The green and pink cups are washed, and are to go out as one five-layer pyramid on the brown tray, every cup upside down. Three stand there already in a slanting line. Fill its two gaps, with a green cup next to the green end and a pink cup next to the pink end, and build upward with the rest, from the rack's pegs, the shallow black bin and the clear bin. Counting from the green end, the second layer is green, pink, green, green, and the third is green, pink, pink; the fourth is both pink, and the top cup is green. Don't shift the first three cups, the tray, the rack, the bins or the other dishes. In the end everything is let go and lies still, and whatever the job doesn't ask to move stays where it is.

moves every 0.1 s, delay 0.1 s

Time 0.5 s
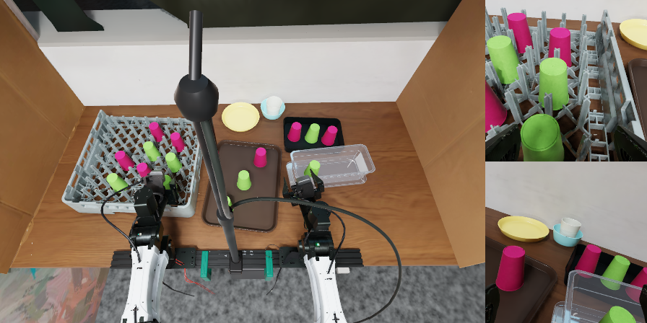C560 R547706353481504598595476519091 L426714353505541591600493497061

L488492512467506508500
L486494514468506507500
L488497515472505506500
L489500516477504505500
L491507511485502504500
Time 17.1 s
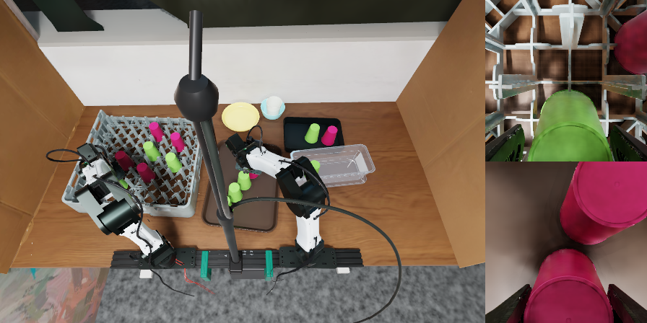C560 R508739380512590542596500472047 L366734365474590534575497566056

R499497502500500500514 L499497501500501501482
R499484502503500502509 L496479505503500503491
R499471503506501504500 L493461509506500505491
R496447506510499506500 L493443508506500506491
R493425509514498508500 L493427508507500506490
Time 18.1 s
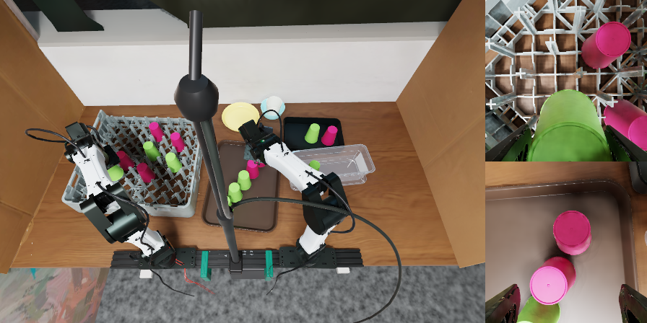C560 R519716380504586551598508480065 L375707367476590536579496562047

R581495482499476496500 L586488509502518502490
R578491487500478496500 L587495508501522502490
R576490489501479496500 L587496507500525502490
R563505492498484497500 L587494512501528503490
R551521493494489498500 L588493517502530503490
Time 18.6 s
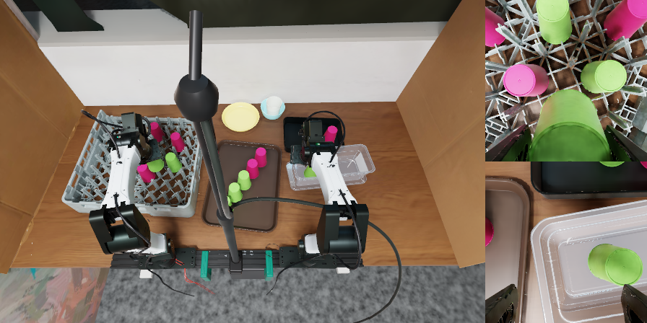C560 R560715375503587548600502490066 L415705373492590543596494529047

R527525497494493499500 L588493516502531502490
R513524501495496500500 L588493518503531502490
R502512502498497501500 L590490519504531501490
R500504501 L592489518504532501490
L592491518504530501490
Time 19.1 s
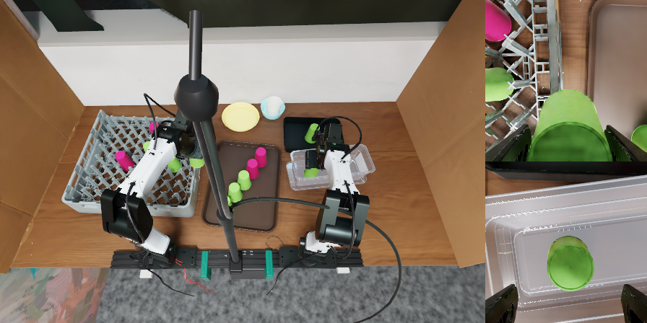C560 R571723375503591542600500494066 L455707379511591541599496484047

L593493518504529500490
R498499501 L599460529514524494490
R498499501 L605425540523521487490
L581463524513515493490
L552523500497511504490
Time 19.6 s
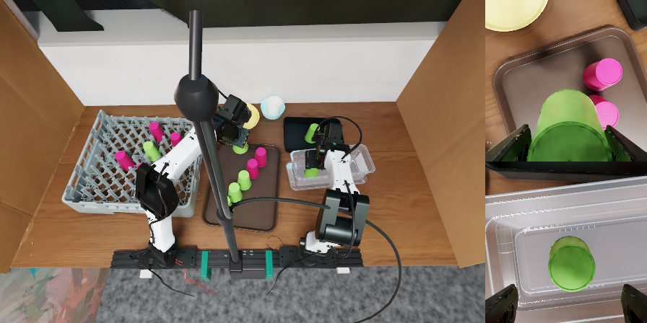C560 R571723375502591542600500495066 L497697390531584545587494450047

L525560488488506512490
L513558489488504512490
L505523494495502506490
L500502497
L499495500
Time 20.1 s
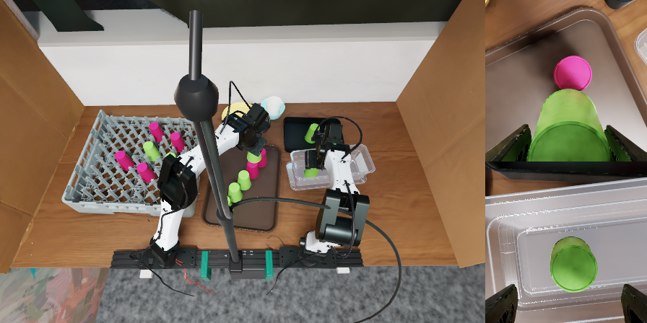C560 R571723375501591542600501496066 L508714387526591532582496444047

L499495500
L499495500
L499495500
L500495500
L501494501
L501494501
L501494502
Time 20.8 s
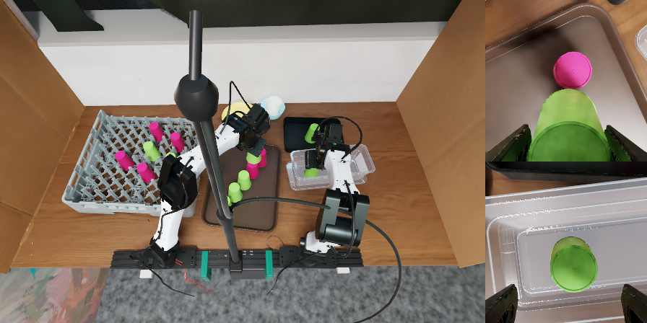C560 R571723375501591542600501496066 L507714387526592531582496443047

L501495502
L500496502
L500497502
L500498501
L500498501
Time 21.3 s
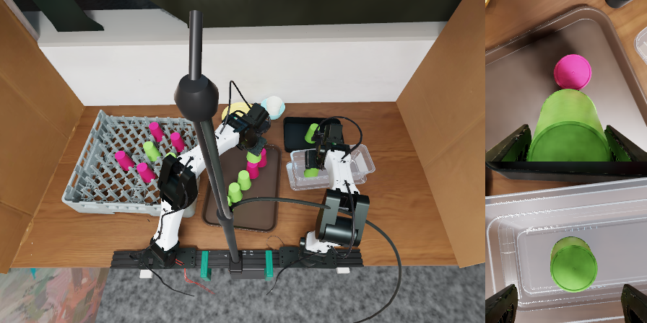C560 R571723375501591542600501496066 L507713387526591532582497443047

hold
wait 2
R501507501 L502501502501500499490
R502514502 L504502503
R502527501 L509500506502500498490
R502536500497500500500 L512498509503500497490
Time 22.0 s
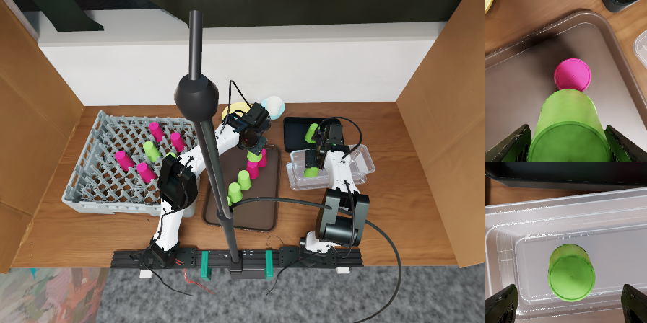C560 R571725377502589545600500496066 L508713388527591533582497443047

R501537500496500500500 L510506507501499499490
R501534500496500500500 L505520501498499502490
R501525500497500500489 L501526498496499503490
R500518498497500500489 L500524497496499503490
R500511497498500500494 L498523496496499503490
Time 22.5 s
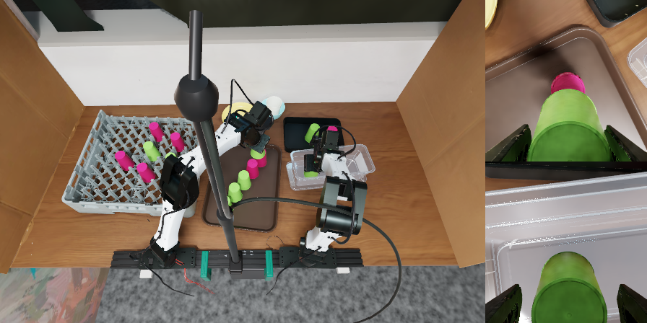C560 R572736379501590544600501496058 L511711390529589536582497443047

R500507496 L498522497496499503490
R499506496 L497521497496499503490
R499506496 L498520497496499503490
R500505496 L498520497496499503490
R500505496 L498520497496499503490
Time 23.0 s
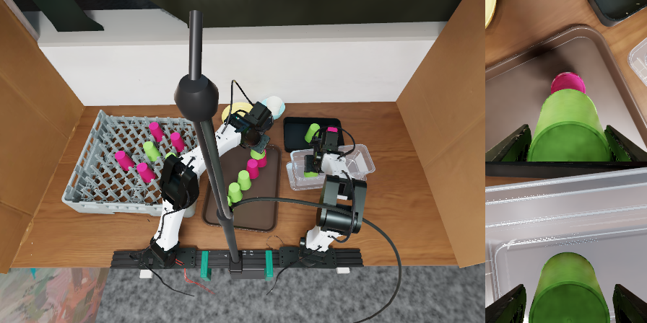C560 R572737379501590544600501496055 L511712390529589536582497443047

R500504497 L498517497496499502490
R500503498 L499511498
R500502499 L500503499
hold
hold
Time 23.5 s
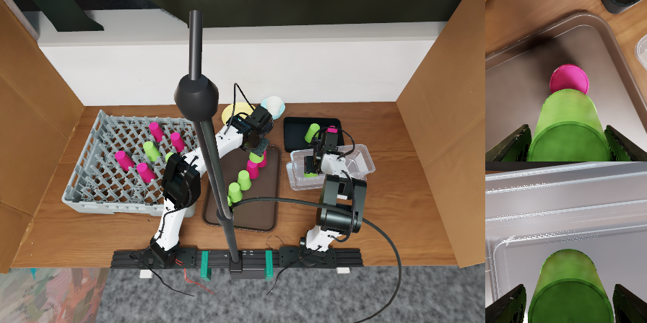C560 R572738378501590543600501496055 L510717389526591533582497443047

hold
hold
R500499500500500500482 L501498500500500500515
R500498501500500500482 L501497501501500499515
R501480507504500499490 L502478502504501496509
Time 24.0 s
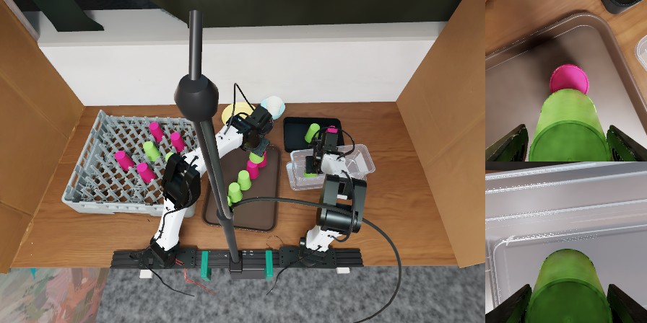C560 R572738378501590543600501496047 L510717389526591533583497444056

R502462512507500499491 L503460502507501494500
R502444512508500499491 L497447499509501492500
R503428513510500498490 L493433498511502490500
R501410510510503498490 L469437493510501492500
R499401506509505498490 L447451488506500495500
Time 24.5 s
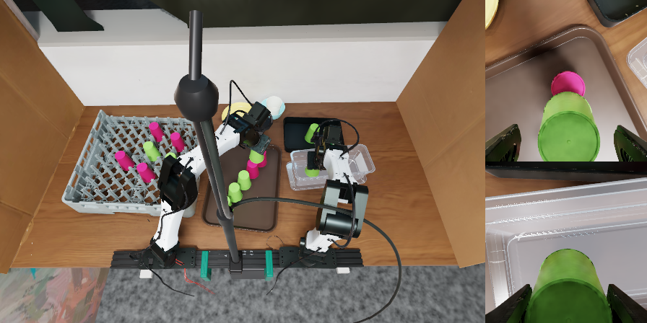C560 R571727377501591541600501496047 L510708388530587538582496443061

R480410497511509499490 L421472489503497498500
R461425488511512500490 L410485491502495498500
R437461473508513502490 L407493489502493499500
R428486468506515503490 L409495487502493499500
R421507466502514502490 L411498487502492500500
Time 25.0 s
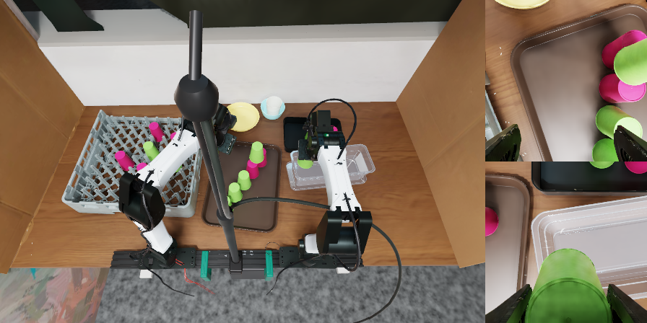C560 R555703371502589545600501492047 L476703384527587542589495454061

R419517470499513502490 L412502487502492500500
R410485500508510507490 L413505488502492500500
R402453528517507513490 L414507488501493501500
R424477532511506508490 L415507488502493501500
R451517521501504500490 L415507488502494502500
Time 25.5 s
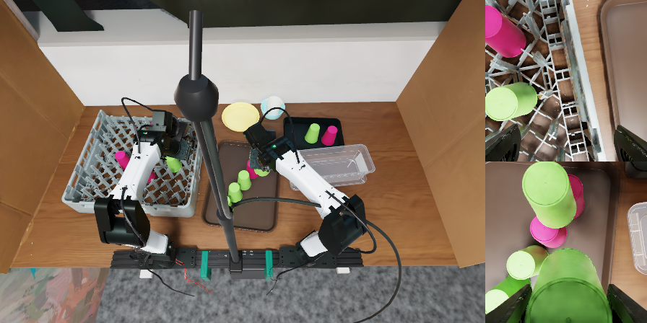C560 R514702367496587548600507494047 L436708380517588545596495474061

R479541506493503493490 L418514489500494502500
R486534503494502493490 L421521491498495501500
R493512501499502497490 L436527493497496501500
R496501502 L449531494497497500500
R497495502503502500490 L472524497499499500500
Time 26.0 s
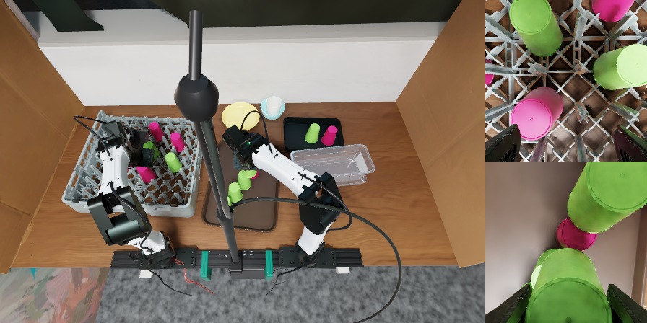C560 R505714370502591541600500493047 L401717376507590543600496492061

R497495502503501500490 L485519499499500500500
R497495502503501500490 L496510499
R497495502503501500490 L498504498
R498495502 L498500498
R499496502 L497499498
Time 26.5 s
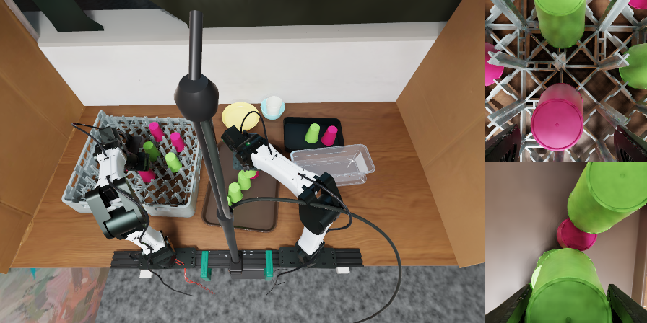C560 R505714370503591542600500493047 L396723376506591542600496494061

R499496502 L497499498
R499496502 L498499499
R499497501
R498497501
R498497501
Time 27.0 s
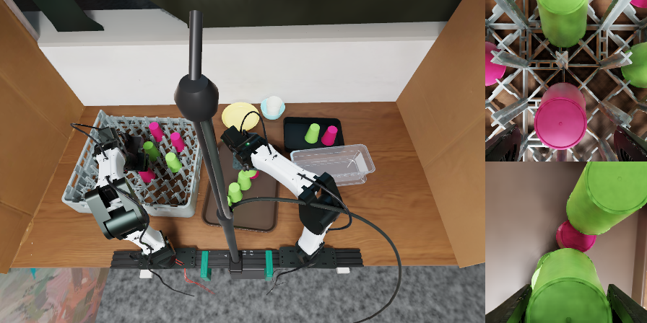C560 R505714370504590543600500492047 L395724376506591542600496493061

R499497501
R499497501
R499498501
R499498501
hold
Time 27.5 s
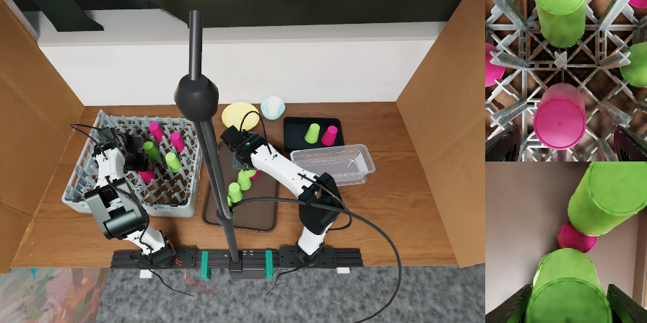C560 R504713370503590543600500492047 L395723376507590542600496493061

hold
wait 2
R500503502 L499505500
R500506505499499500490 L497510500
R499505510500499501490 L497518500
R498504514500499501490 L497523500
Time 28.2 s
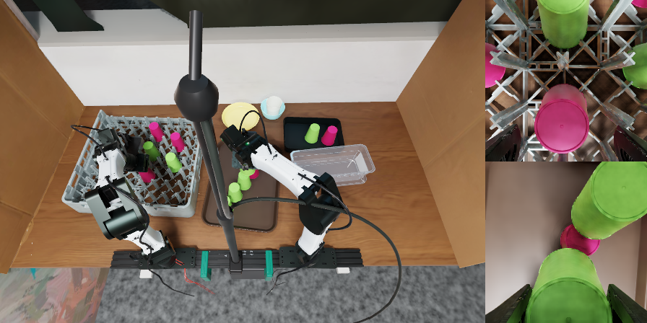C560 R504713371502589545600502492047 L395725376506590543600497493061

R499509511498499500490 L498526500
R503513507497500499490 L499526500
R505515502496500498490 L500519501499501499495
R505514499496499498490 L501514501499501499495
R505513498496499498490 L500508500
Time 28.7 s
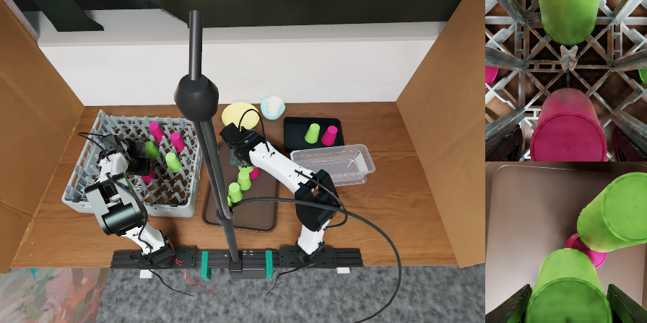C560 R503714374502589545600502492047 L394733377506590543600497493057

R505512498496499499490 L500505500
R506512498496499499490 L500504500
R506512498496499498490 L500504500
R506512497496500498490 L500504500
R505512497496499498490 L500504500
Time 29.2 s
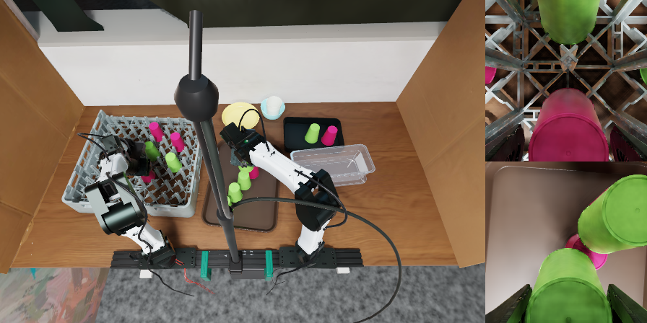C560 R503714375501589545600503492047 L394734377506590543600496493056

R505512497496500498490 L500503500
R504510497497500498490
R502506498
R501502498
hold
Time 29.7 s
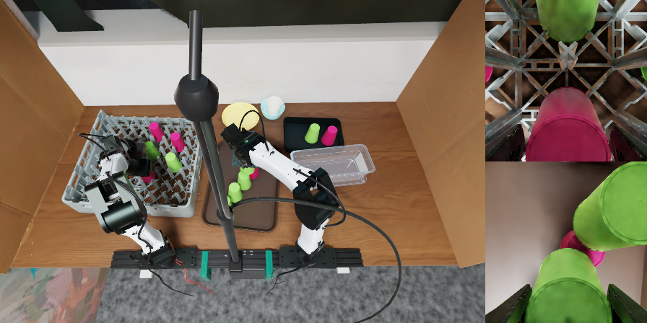C560 R504717374503590543600501492047 L394735376507590543600496493056

hold
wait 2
R500499500500500500514 L500499501500500500482
R500498501500500501514 L500498502500500501482
R498480503504500503509 L497481506504500502491
R497463505508500506500 L495464511507500504491
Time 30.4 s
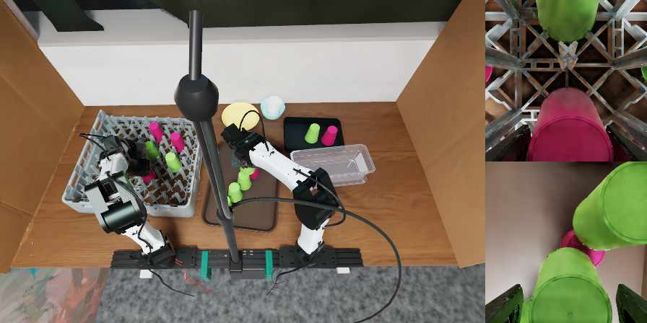C560 R504717374503590542600501492059 L394735376507590543600496493047

R498448504512499508500 L495449510507500504491
R499433503515498510500 L496437509507499504490
R517442487511496507500 L501424505507499504490
R534459474506495504500 L506417502506498503490
R553480470503493501507 L527424498507500503490
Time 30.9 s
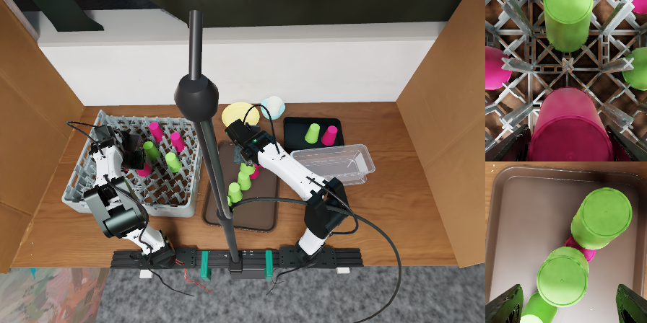C560 R507704371497587549600506494060 L394719376507590542600496493047

R562494472501490500507 L546435495507501503490
R565507500499490499500 L569466486503505501490
R562514527498490498500 L578488481501506500490
R556512553500491498500 L581502477499508500490
R550507565501491498500 L580505477499509500490
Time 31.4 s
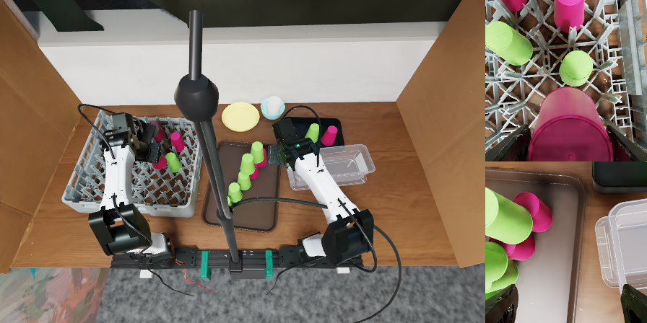C560 R537705371498587549600505494066 L419703373513589544598496480047

R547502571503491499500 L578501481501509501490
R547497575505492499500 L578499482502509501490
R548500573504493499500 L579499486502509500490
R549503573503495499500 L580500490502508500490
R547488579509496498500 L579497494504507499490
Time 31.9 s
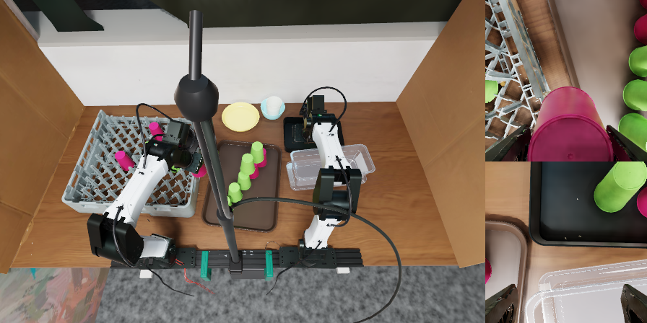C560 R562713399501589545600502494066 L457705365525589539589495455047

R546472583514497497500 L578490498506506497490
R532502556506497498500 L561496495504503499490
R520542526495498500500 L545510489500500502490
R506554507490498502500 L527517489499499504490
R501542506493498502500 L518513492500499503490
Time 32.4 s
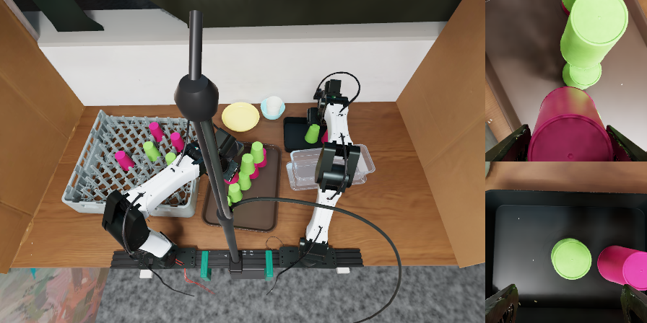C560 R578721421503589545600500494066 L485710360530589533581494442047

R499515506 L507505496501498502490
R499499506 L501502498501497502490
R499496505 L499501500501497502490
R499497505 L499501500502497502490
R499497505 L499500500502498502490
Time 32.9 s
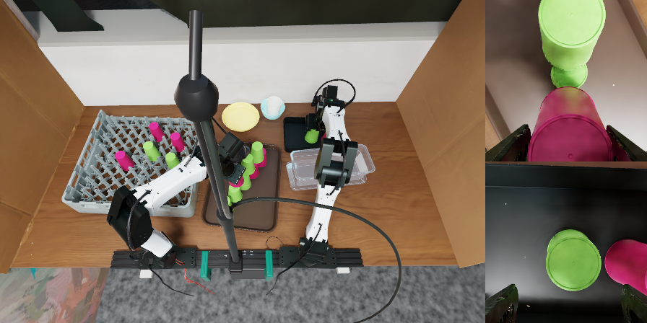C560 R578729421502591540600500495066 L489712359529590532581494442047

R499497505 L499500499502498502490
R499497504
R500498503
R500498502
R501498502
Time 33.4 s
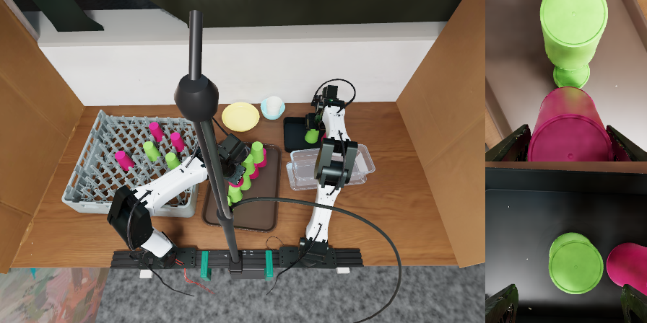C560 R578728422501591542600501496066 L489713359527590534582497443047

R501498501
R501498501
R500498501
R500498501
R500498501
hold
R500498501
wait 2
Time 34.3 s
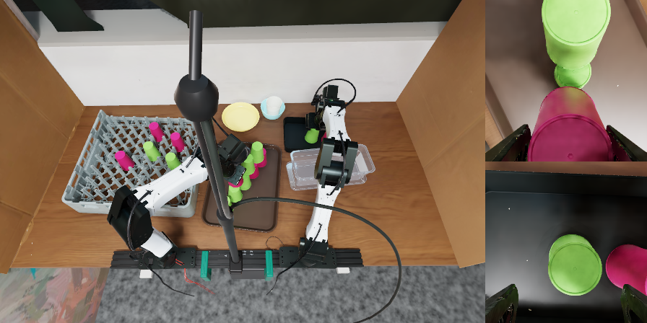C560 R578728422501591542600501496066 L489713359527590534582497444047

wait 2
R501506502 L502502501
R502511504 L504504503
R503519506 L507507504
R503525507 L508510505
R503527505 L507512505
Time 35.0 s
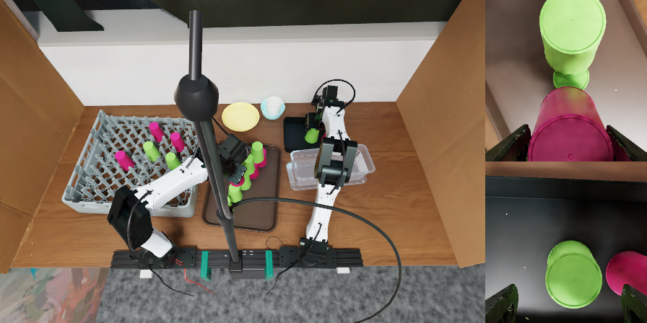C560 R578730425501590543600501496066 L490712360528589536582497443047

R502527504 L505513504497500502490
R502521501498500500489 L503511503
R501517499497500500489 L503509502
R501512497498500500495 L503506502
R501508498 L502506502
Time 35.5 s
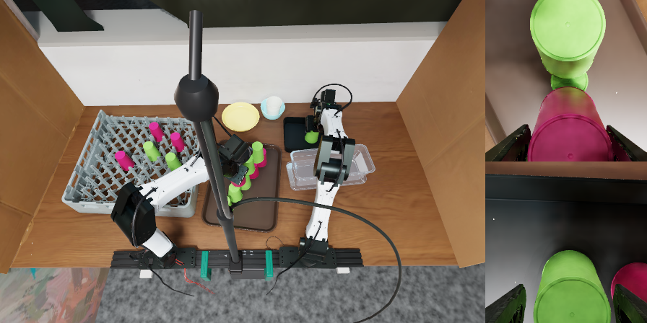C560 R579737427501590543600501496056 L491715361528590535582497443047

R501506498 L502507501
R501506497 L502506501
R501506497 L502506501
R501506497 L501505501
R501507496 L501502501
